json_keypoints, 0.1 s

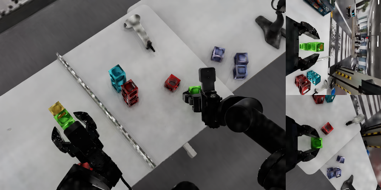R 366 -423 39, 47 -31 -83, -56 -83 -1, 44. L 517 22 219, 87 2 -50, 2 -100 -1, 67. Camera 153 16 1167, 28 -23 -93, -64 -77 0
{"right": {"points": [309.4, -386.1, 138.8, 383.7, -396.2, 39.8, 347.7, -449.3, 39.0]}, "left": {"points": [412.7, 19.2, 278.2, 517.7, -21.8, 218.3, 516.0, 65.0, 219.0]}}

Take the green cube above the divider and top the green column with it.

{"right": {"points": [305.2, -385.2, 166.2, 371.3, -402.2, 66.9, 361.4, -419.6, 65.3]}, "left": {"points": [384.0, 22.9, 284.3, 487.7, -27.8, 229.4, 493.3, 59.7, 229.3]}}
